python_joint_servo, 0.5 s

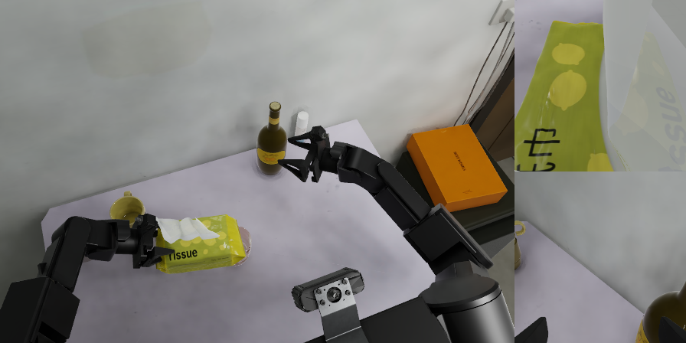R joints -27 33 23 -92 -46 25 31, 528 -141 242, 67 70 -25, 73 -68 3, 65. L joints 58 -46 -69 71 29 -75 17, 413 174 186, -17 -89 -42, -98 18 -1, 46. Camera -65 179 1188, 50 -21 -84, -35 -94 2
right.servo_j([-0.480, 0.574, 0.395, -1.607, -0.798, 0.437, 0.540])
right.gripper.move(0.065)
left.servo_j([1.018, -0.797, -1.199, 1.235, 0.515, -1.317, 0.295])
left.gripper.move(0.046)

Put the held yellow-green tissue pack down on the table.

right.servo_j([-0.515, 0.499, 0.341, -1.474, -0.682, 0.267, 0.478])
right.gripper.move(0.066)
left.servo_j([1.002, -0.820, -1.266, 1.103, 0.001, -1.285, 0.862])
left.gripper.move(0.007)
